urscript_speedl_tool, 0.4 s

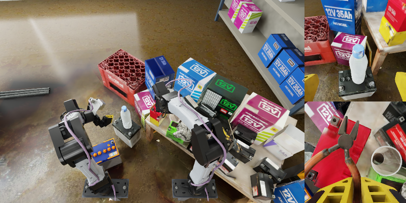R 89 792 502, 7 90 44, 99 0 -17, 9. L -233 813 492, 66 45 60, 68 -1 -73, 94. Camera 989, 2 82 57, 100 -2 0

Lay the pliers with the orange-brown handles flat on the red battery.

speedl(in_tool([-0.002, -0.003, 0.007, 0.01, 0.00, 0.00]), a=5) # right
rq_move(255) # right
speedl(in_tool([0.000, 0.000, 0.000, 0.00, 0.00, 0.00]), a=5) # left
rq_move(0) # left
